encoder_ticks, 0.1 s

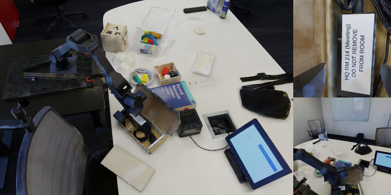R joints -49 137 86 -25 -15 13, 338 -326 78, 34 -1 -94, -82 -49 -29, 50. Camera 243 -975 1045, 14 60 -79, 97 -22 1
1487,3612,3024,1768,1882,2200,50

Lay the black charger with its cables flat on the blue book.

1493,3662,3041,1803,1885,2212,52
